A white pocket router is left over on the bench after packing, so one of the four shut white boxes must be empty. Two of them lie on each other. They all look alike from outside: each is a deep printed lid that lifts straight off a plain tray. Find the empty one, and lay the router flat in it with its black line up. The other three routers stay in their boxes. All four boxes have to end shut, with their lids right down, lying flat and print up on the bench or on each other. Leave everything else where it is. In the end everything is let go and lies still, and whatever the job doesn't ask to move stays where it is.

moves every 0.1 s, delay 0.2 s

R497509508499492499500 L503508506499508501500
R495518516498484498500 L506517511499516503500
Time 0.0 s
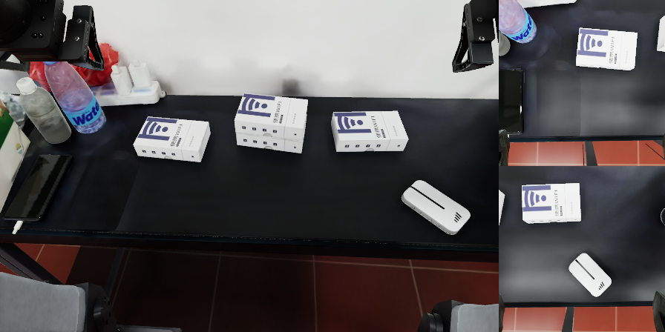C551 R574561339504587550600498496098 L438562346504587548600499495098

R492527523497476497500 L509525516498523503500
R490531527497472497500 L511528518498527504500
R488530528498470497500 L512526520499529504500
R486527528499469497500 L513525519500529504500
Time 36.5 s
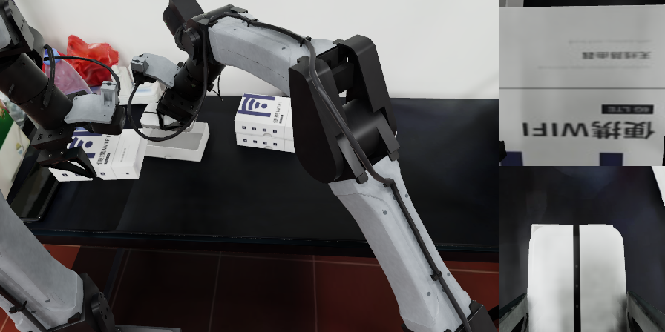C551 R456617379442580514516494598062 L432610349527596504502504400086

R497537498497500497490
R498540497496500497490
R498538496496500497490
R498536496496500496490
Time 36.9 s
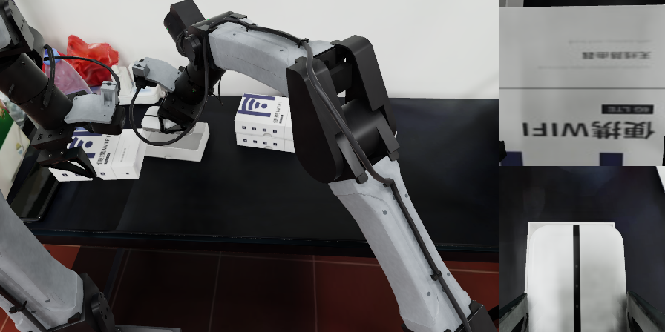C551 R456618379441580515517494598062 L432610349527596504502504400086

R499533496496500496490
R499531496496500497490
R499529496496500497490
R499527496496500497490
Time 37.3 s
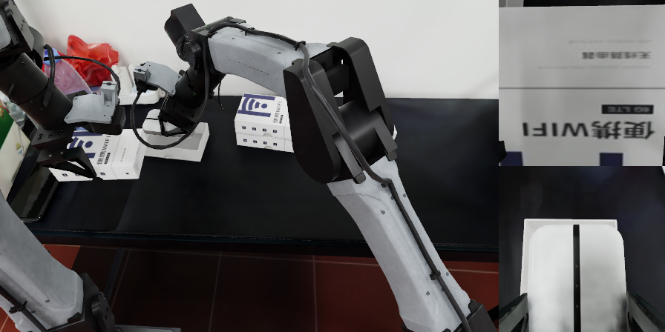C551 R456620379442580514516494598062 L432610349527596504502504400086

R499526495496500497490
R500519496497500497490
R500508498499500499514
hold
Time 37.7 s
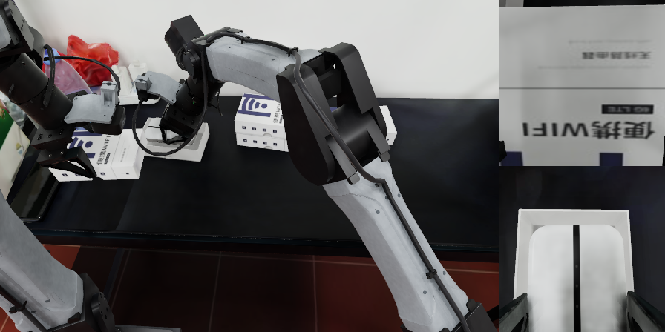C551 R455627378444582511516497599063 L432610349527596504502504400086

R501498501
R502499500500501499496
R502499500
R502499500
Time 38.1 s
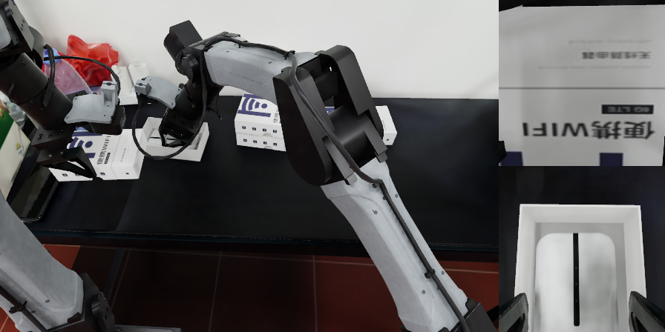C551 R455627378443582511516497599066 L432610349527596504502504400086

R502499500
R502499500
R502499500
R502499500
R502499500
R502498500
R501498500
R500498500
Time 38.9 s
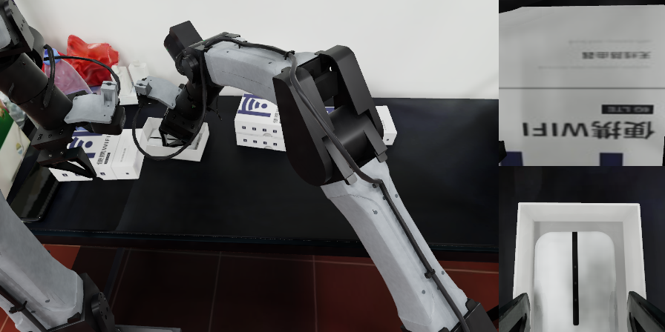C551 R455628378444582512516497599064 L432610349527596504502504400086

R500498500
R500497500
R500498500
R500498500
R500498500
R500498500
R500498500
R500498500
R500487500
R500476500
R499461501
R498452502
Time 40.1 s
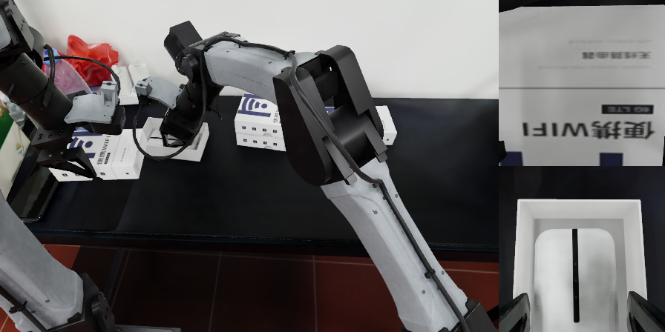C551 R456626378445583511517498599064 L432610349527596504502504400086

R499463500
R510483491498500499508
R520502482495501496508
R529500476495503496505
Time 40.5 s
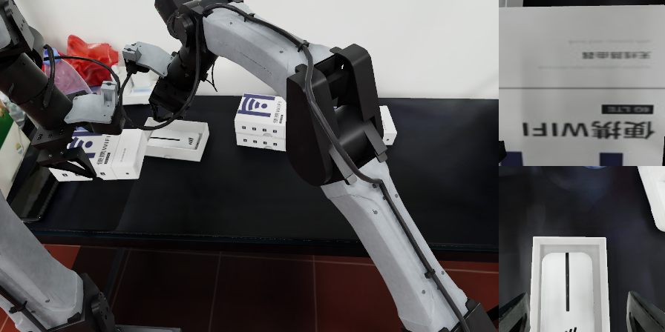C551 R454609380442580515517493598066 L432610349527596504502504400086

R530480481500504499500
R528467486504504502500
R529466491506504503527
R534476492504505501527
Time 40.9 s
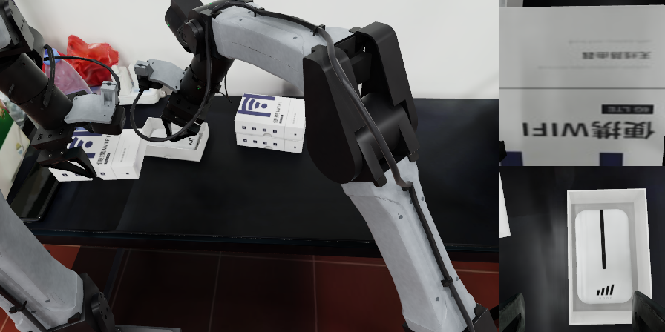C551 R464609368448585509518500598071 L432610349527596504502504400086

R536485491502505500515
R538491492502505499500
R539493491502505499500
R540493493502505499500
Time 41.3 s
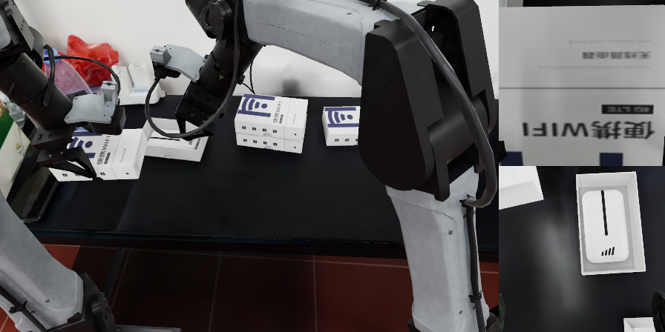C551 R476602362449585513523499597097 L432610349527596504502504400086

R541493494502504499500 L505500506500501500490
R542495495502503499500 L510500512500502500490
R542498494502503499500 L513501517500503500490
R543500492502502499500 L520501527500504500490
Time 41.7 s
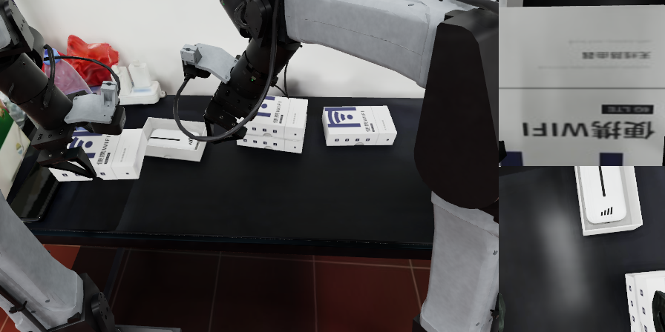C551 R489599358452586516529498596097 L432610349527596504501504400086

R543501492501502498500 L524501534501504500490
R542501492501501498500 L527501538501505500490
R542503492501501498500 L528501539501504500490
R543505491500501498500 L528501539501504500490
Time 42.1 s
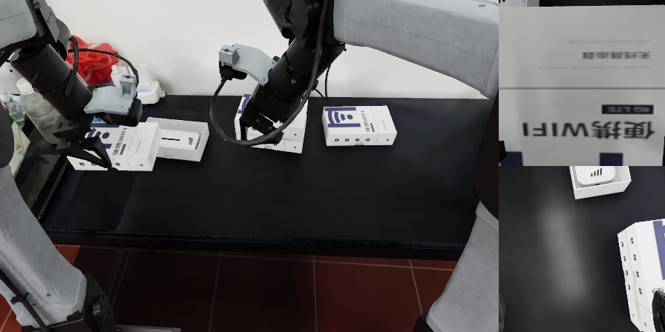C551 R503598356455587519534497594097 L439611358527596501494503400086

R543506490500501498500 L528501537501503500490
R543505491500501498500 L528501535500504500490
R543505489499500499500 L529502534499504500490
R541505489499500499500 L529502533498504500490
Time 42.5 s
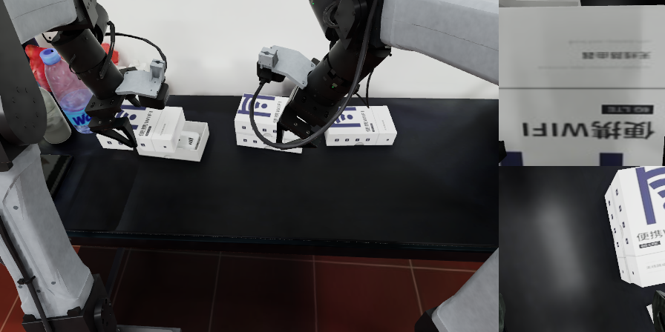C551 R518599353458588522539495592097 L448612371526596502488505401086

R541506488499500499500 L520502520498502500490
R539506487498499500500 L511501506
R537506487498499500500 L504500497497499500490
R525505490 L501499497
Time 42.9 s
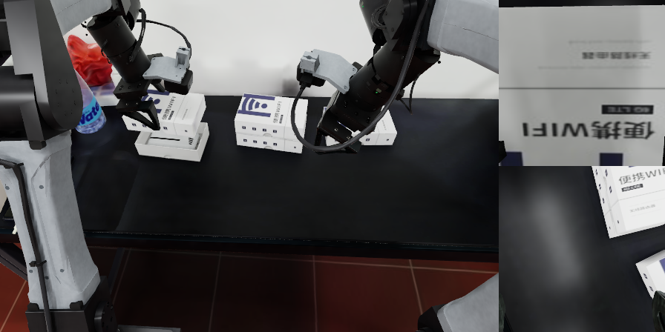C551 R533599350463589524544494590097 L456613380527596501482506402086

R519505490499497501500 L501498499
R515505491499497501500
R515505491499498502500
R515504493
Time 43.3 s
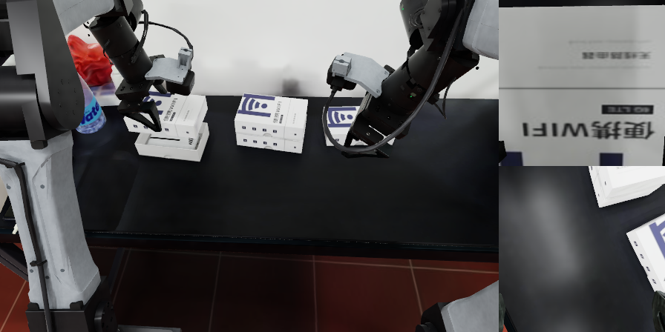C551 R542600349465590525545493589097 L456613379527596500483504402086

R511504493498498502500
R508504494498498502500 L500502500
R506504494498498502500
R506504495499498502500
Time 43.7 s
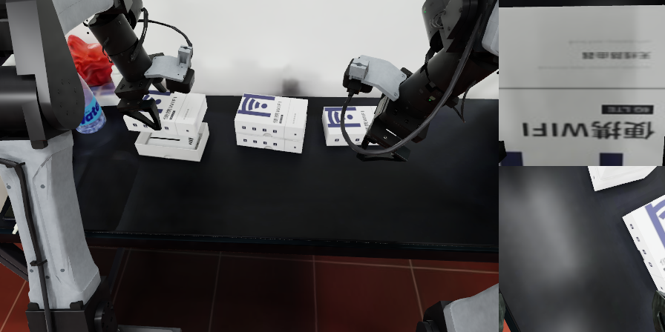C551 R547600347466591525546493589097 L456612379527596500484504401086

R506503495499498503500
R506503495499498503500
R503503495499498503500
R500504496499498503500
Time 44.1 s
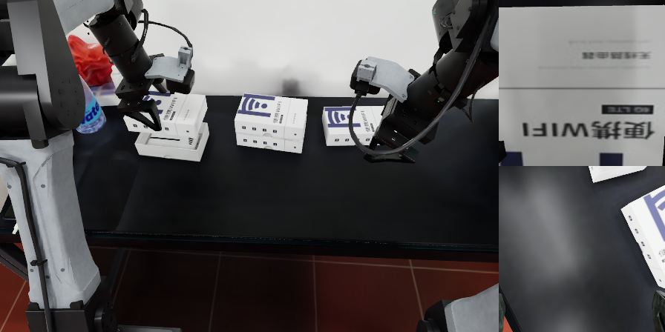C551 R550600347466591525546492588097 L456613379527596499484504401086

R497503496499498503500
R497504496498498503500
R497503497498499503500
R497503497499499503500
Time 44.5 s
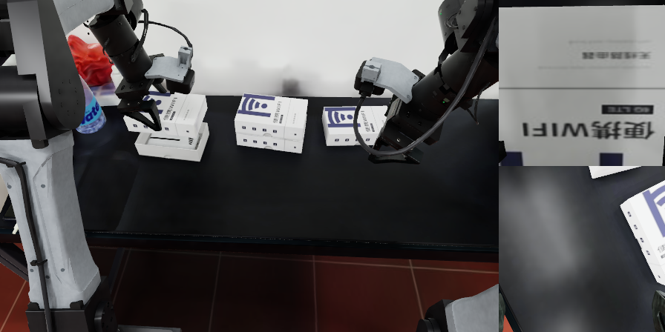C551 R551600347466591525546492589097 L456613379527596499484504401086

R498503497499499503500
R499503498
hold
hold
